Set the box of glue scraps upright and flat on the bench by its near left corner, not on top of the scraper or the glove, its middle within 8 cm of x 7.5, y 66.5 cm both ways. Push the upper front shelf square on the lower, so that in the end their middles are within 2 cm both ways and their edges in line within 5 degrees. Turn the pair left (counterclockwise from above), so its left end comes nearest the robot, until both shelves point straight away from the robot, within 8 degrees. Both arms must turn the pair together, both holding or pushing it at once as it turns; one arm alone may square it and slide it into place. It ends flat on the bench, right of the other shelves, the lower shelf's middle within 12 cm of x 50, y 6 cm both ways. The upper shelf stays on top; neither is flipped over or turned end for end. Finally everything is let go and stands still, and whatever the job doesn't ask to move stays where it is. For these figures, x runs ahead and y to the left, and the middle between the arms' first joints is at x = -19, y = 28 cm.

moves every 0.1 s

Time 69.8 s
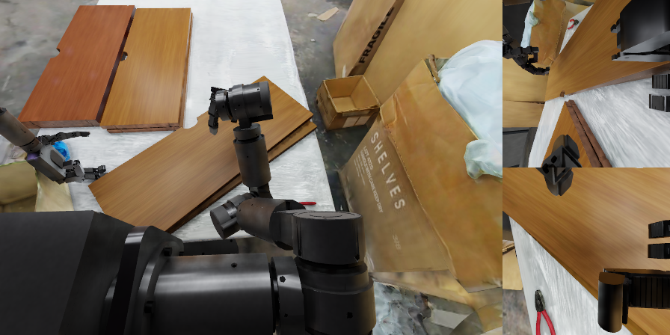C564 R483649365464583458439445443123e504632289 L364663344572523565523581446122e300562308

R497502513502493500500
R496502513502493500500
R498501507501496500500
R498501507502496500500
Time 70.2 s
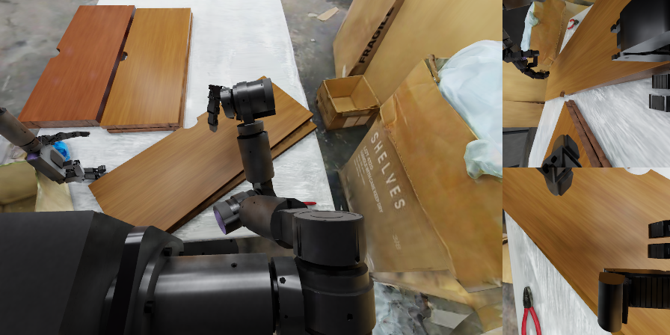C564 R482650369468584457444447437123e506631290 L364663344572523565523581446122e300562308

R497502512502494500500e496498500
R496502513502493500500e494497501
R495502513502493500500
R496503513502493500500
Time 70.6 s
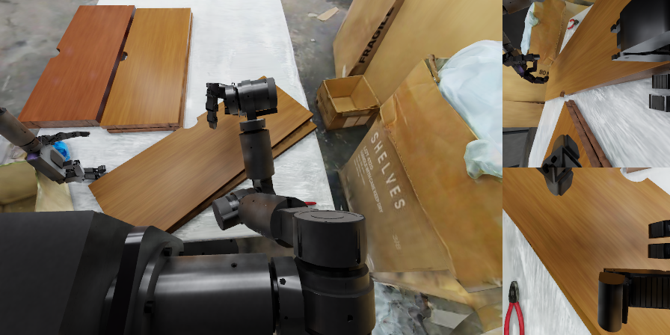C564 R480651375472586456451448430123e506630291 L364663344572523565523581446122e300562308

R498501508501496500500
R498501507501496500500e490497499
R497503511502494500500e489496499
R494503513502493501500
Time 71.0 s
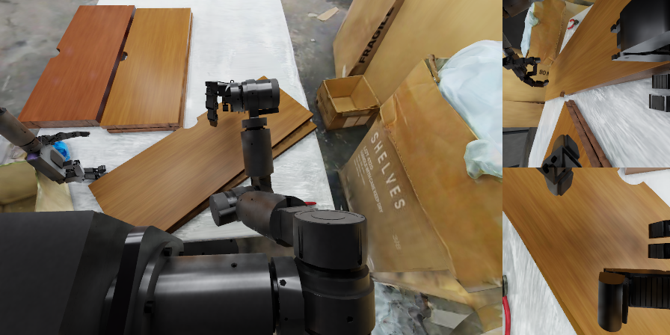C564 R478653379476587456457450425123e504629291 L364663344572523565523581446122e300562308

R495503513502493500500
R496504512502493500500e495495502
R498502507501496500500e488496499
R496502507501496501500
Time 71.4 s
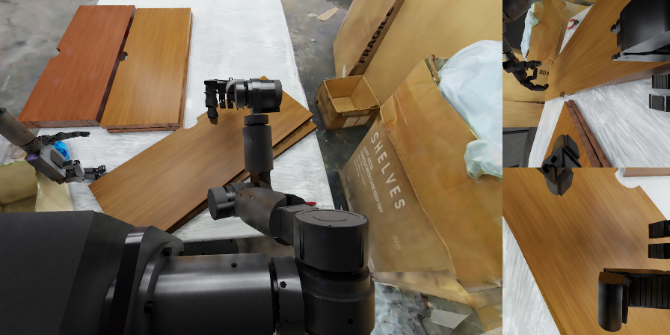C564 R477654383480588456464452420123e502626293 L364663344572523565523581446122e300562308

R496504511502494500500
R497504513502493500500e478488500
R496504512502493500500e462479499
R493503512502494501500
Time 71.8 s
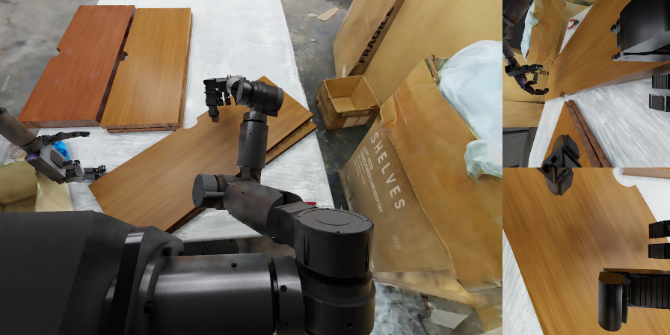C564 R476656388486589457472455415123e494620293 L364663344572523565523581446122e300562308

R494501507501497501500
R494500507501497502500
R496504511502493500500
R491503512502493501500
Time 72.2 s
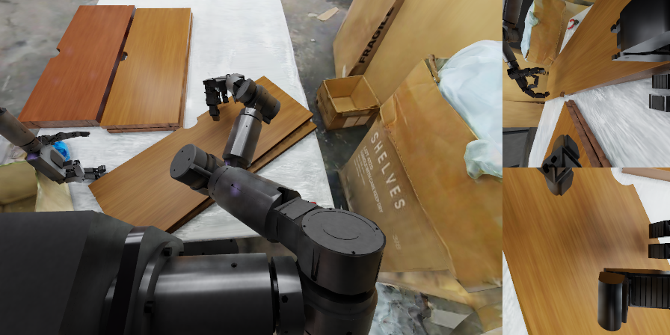C564 R475658392489590458479457412123e485608295 L364663344572523565523581446122e300562308

R493503512502494502500
R495502513502494501500
R496499509502497501500
R497504507502496500500e506485509
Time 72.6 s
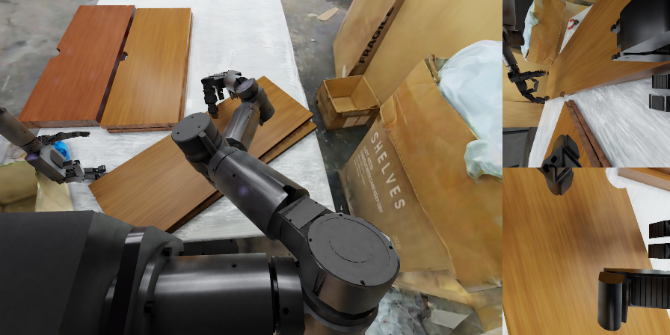C564 R472660396492591460487459410123e485597301 L364663344572523565523581446122e300562308

R496506510502494500500
R495507510501493501500
R498507511502493500500
R498507511502494500500
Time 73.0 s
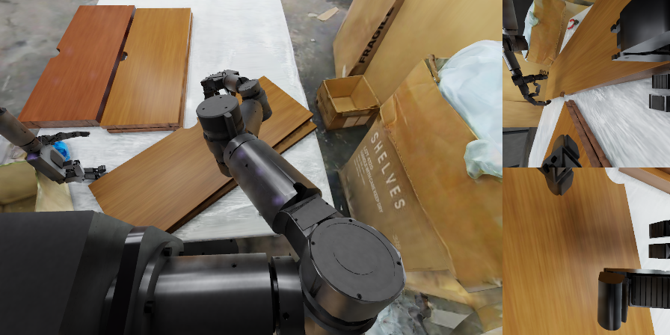C564 R470663401496592462496462408123e492594306 L364663344572523565523581446122e300562308

R499504506501497500500
R502506502
R501512500e507498503
R501514499
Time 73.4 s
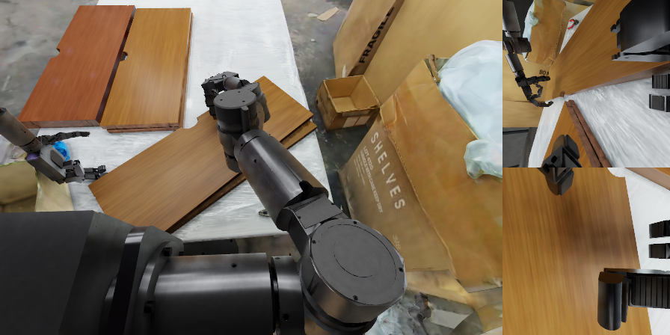C564 R470667402496593463498462407123e497594308 L364663344572523565523581446122e300562308

R501513500
R501510500
R502509498
R503512496
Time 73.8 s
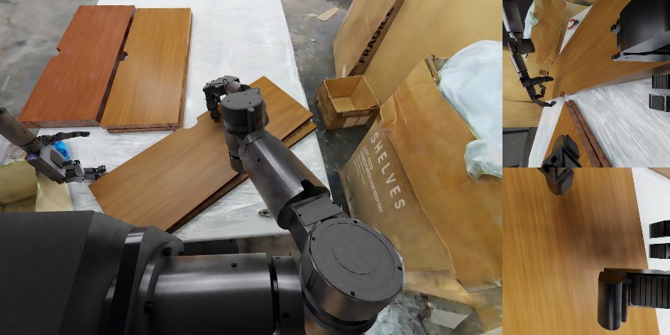C564 R471671401497593463498463407123e499595308 L364663344572523565523581446122e300562308

R503513496e504498502
R505508494e498494501
R507504491
R507501491
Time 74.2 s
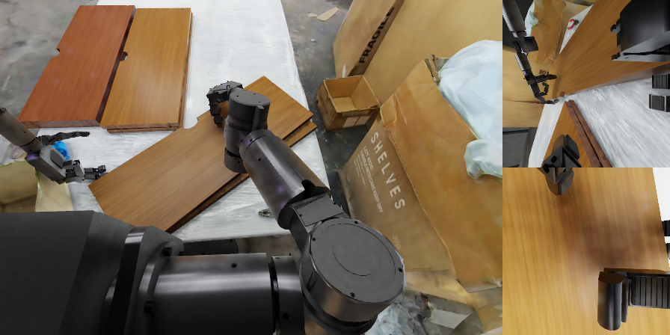C564 R474675398496593463497463407124e497594308 L364663344572523565523581446122e300562308

R507499491
R505498492
R505498492e495486502
R505497492e496483503
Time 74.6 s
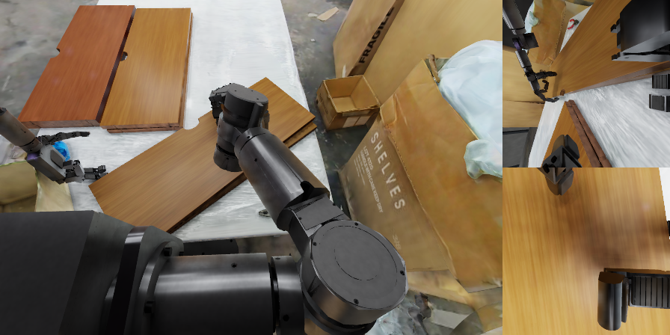C564 R476674395497593463498463407124e493590307 L364663344572523565523581446122e300562308

R505496492
R507498491
R506499491
R505500492e500488503
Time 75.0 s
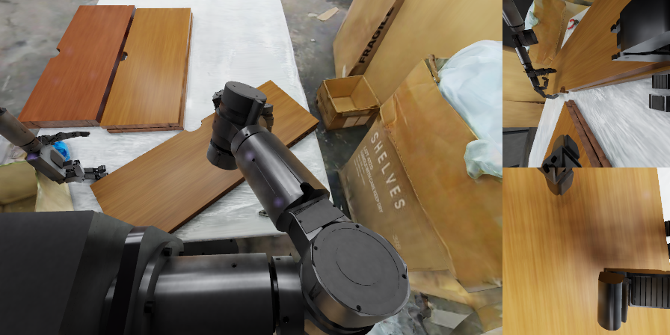C564 R480673391497593463497463407124e491587307 L364663344572523565523581446122e300562308

R505500492e502486504
R504498493
R504499494
R499500502
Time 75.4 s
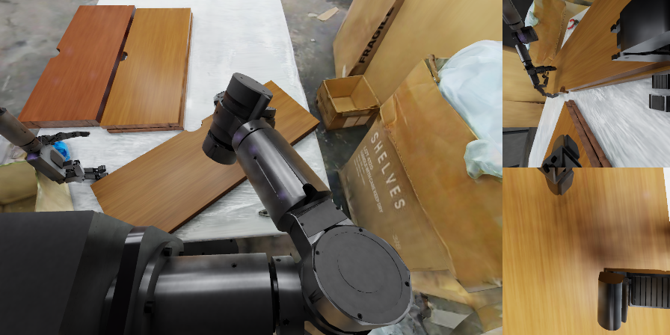C564 R481673389496593463498463407124e491583308 L364663344572523565523581446122e300562308

R494500509e510496506
R493500511e512495507
R493500511
R493500511
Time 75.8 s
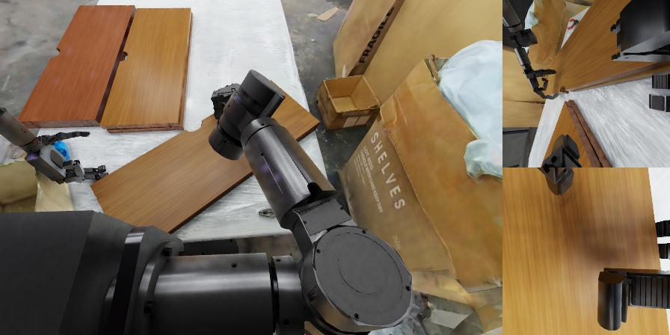C564 R478673394496593463497463407124e494582310 L364663344572523565523581446122e300562308

R493500510
R494482508
R495465507
R500456501
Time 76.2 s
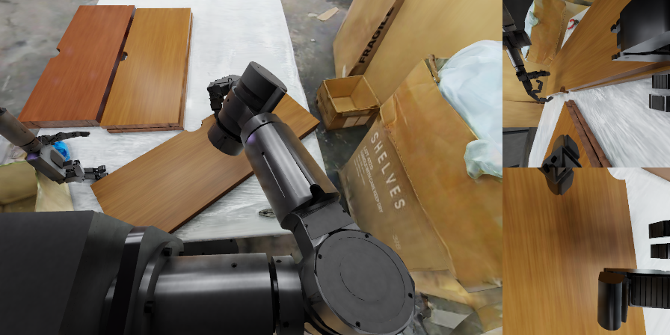C564 R476663396496593462497462407124e493578310 L364663344572523565523581446122e300562308

R506454493
R504473495
R499492500
hold
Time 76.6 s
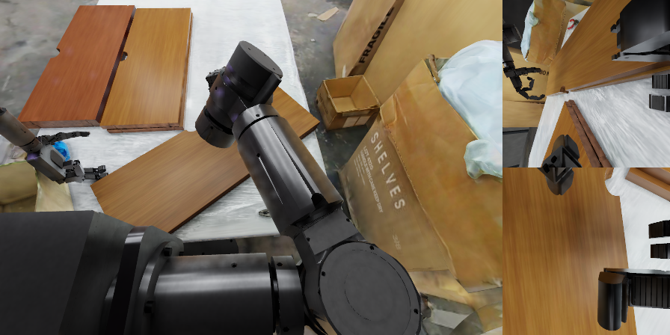C564 R477653395496593463497463407124e490570308 L364663344572523565523581446122e300562308

hold
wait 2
R502500500499502501500e501500500
R508499501498507501500e500496500
R516499501497514501500e498491498
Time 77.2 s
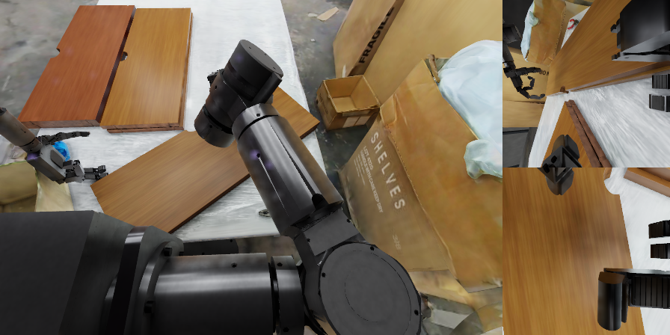C564 R479654395492592461490460409124e490568308 L364663344572523565523581446122e300562308

R523498499495520503500e496487497
R528498495493525504500e495484496
R533498490492529503500e494481494
R535499483491532503500e493479492
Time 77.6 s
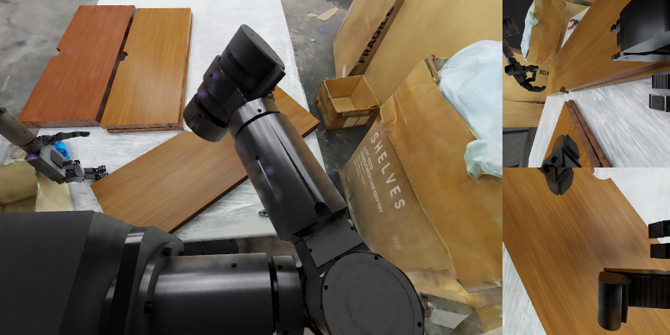C564 R492653392470586459458449425124e488561306 L364663344572523565523581446122e300562308

R535501476491534504500e493477491
R535503468491535503500e493477490
R533503460490535502500e493477489
R531502453490533501500e493477487
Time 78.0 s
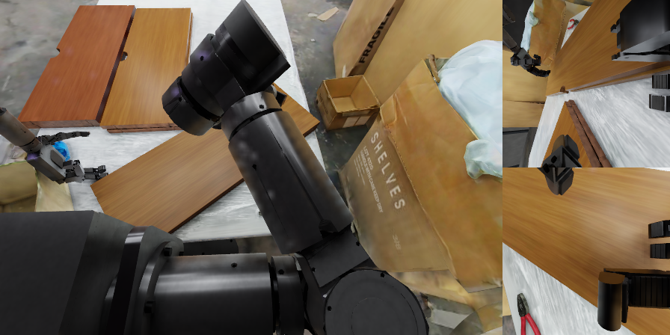C564 R508654377446578470430438465124e485551301 L364663344572523565523581446122e300562308

R529502449491531498500e493479487
R526502448492528497500e493482487
R522500449493525497500e494484488
R518499453494522496500e495486489
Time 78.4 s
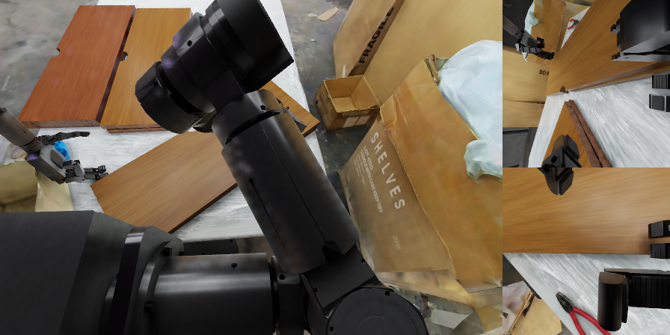C564 R519655355440578485421439504124e483543296 L364663344572523565523581446122e300562308

R514498461495517496500e496488490
R510497470496511497500e497492493
R506498483498506498500e498495496
R502499495e500498499
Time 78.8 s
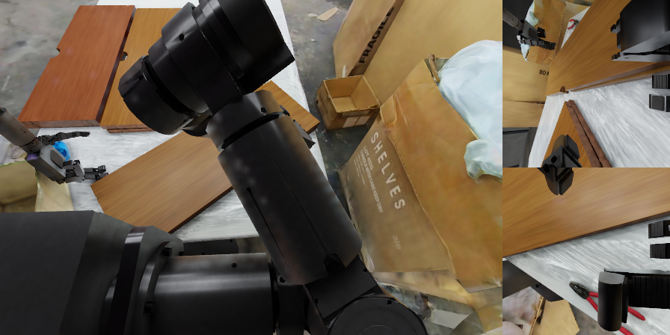C564 R523654345441580490420443519124e482540294 L364663344572523565523581446122e300562308

hold
hold
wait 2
R500504500 L500500500
R499508501 L499500500
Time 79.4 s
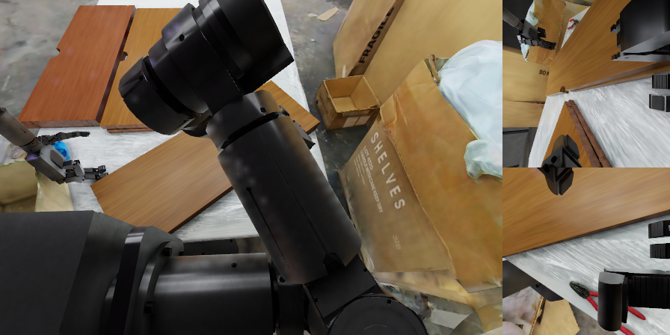C564 R523655345441580490420443519124e481541294 L364663344572523565523581446122e300562308

R499509501
R499509501 L499500499
R499509501 L499500499
R499510501 L499500500
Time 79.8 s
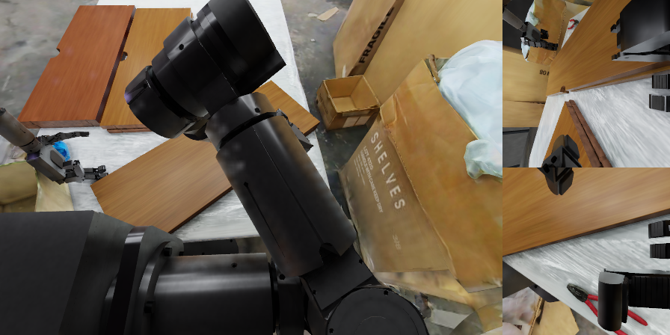C564 R523659345441580490420444519124e481544295 L363663344572523565523581446122e300561308

R499510500 L498500499
R500509500
R500508501
R499508501
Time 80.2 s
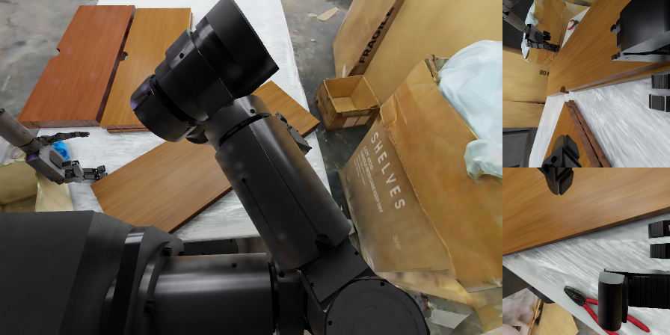C564 R523663345441580490420444519124e480548296 L363663344573523565523581446122e299561308

R498509502
R498509502
R499509501
R499509501
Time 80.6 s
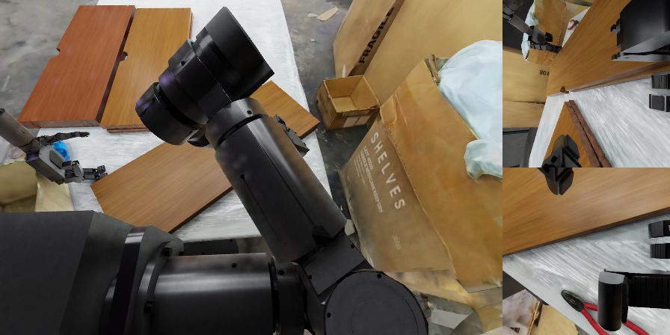C564 R522667346441580490420444519124e479551298 L363663344573523565523581446122e299561308

R498509501
R498509502
R499507501e504503504
R498503502
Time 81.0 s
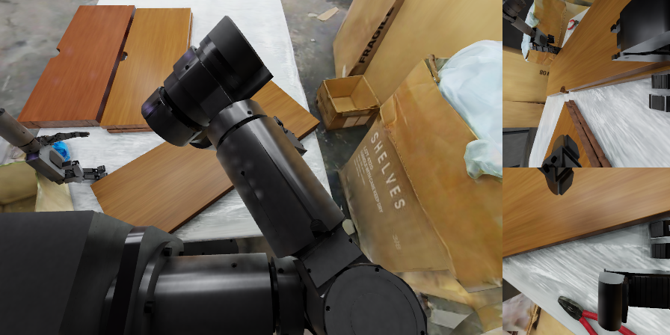C564 R521670347441580490420443519124e480554299 L363663344573523565523581446122e299561308

R497501504
R498501505
R498500504
R498500504 L501500499
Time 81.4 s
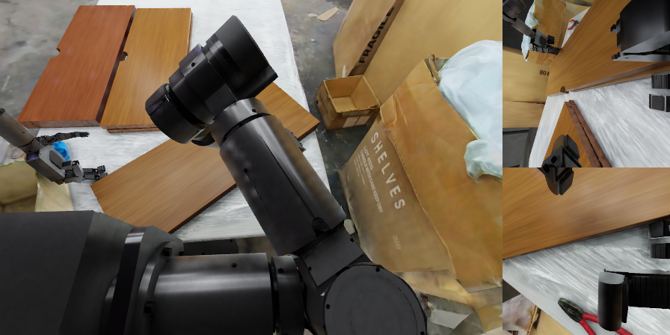C564 R520670349441580490420444519124e481553300 L363663344572523565523581446122e299561308

R499500504 L502500498
R499500504 L502500498
R498499505 L502500499
R499499506 L503499498
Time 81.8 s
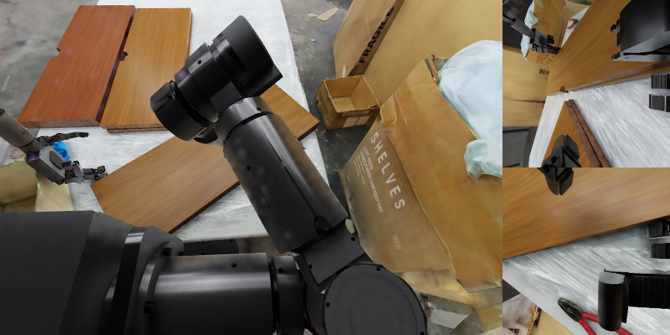C564 R520670349442581489419445519123e482553301 L363663344572523566523581446122e300561308

R500499507 L504499497500499499500
R500500508 L504500498
R500500509 L504500498
R500499510 L505499498500499500500
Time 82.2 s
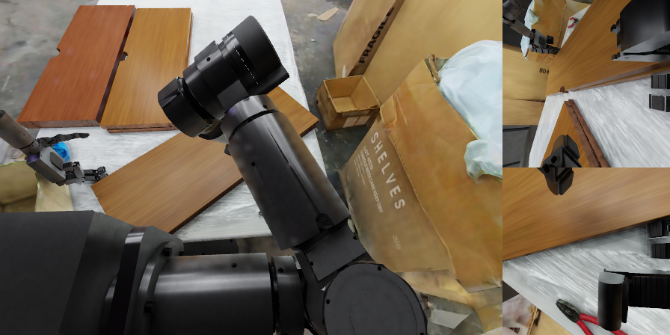C564 R521670352442581488419445520123e484554303 L363664343571523567524581446121e300561308

R501499510501499501500 L505499498
R501500511 L506499499500499499500
R500500509 L505499499
R500499508501499500500 L505499498500499499500
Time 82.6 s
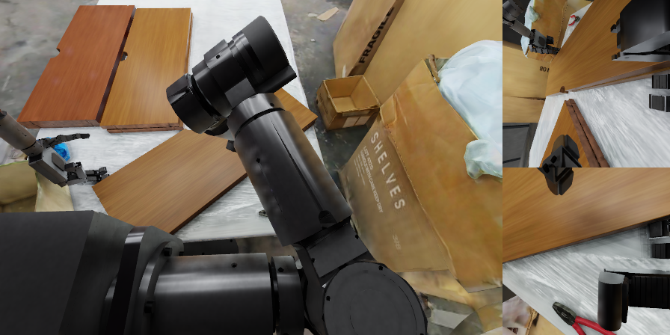C564 R522670355442581487419445518123e486554304 L365663342569523568525581447122e301561308

R501500509 L505499499
R502500510501499501500 L506499499500499499500
R501500507 L504500499
R500499508501499501500 L504500499500499500500
